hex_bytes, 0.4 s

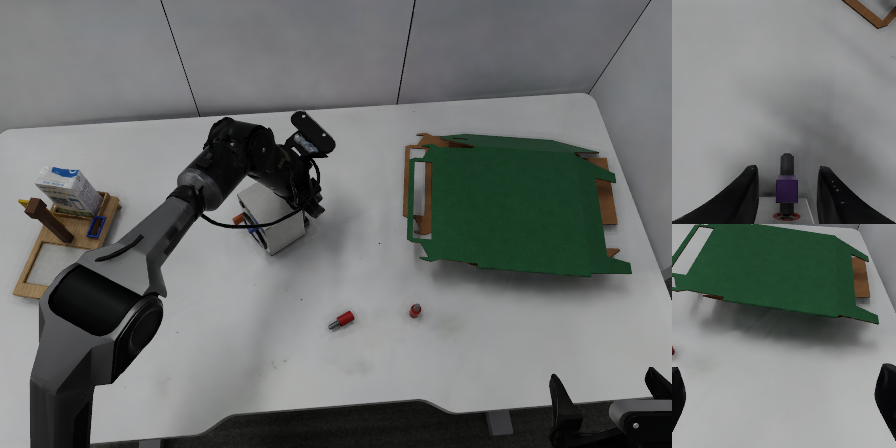R 300 612 107, 0 50 87, 100 -8 5, 100. L -47 741 434, 33 92 23, 59 -1 -81, 29. Camera 845, 0 89 45, 100 0 0

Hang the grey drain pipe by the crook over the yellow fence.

8008008008008008000008027FA804800800800B88
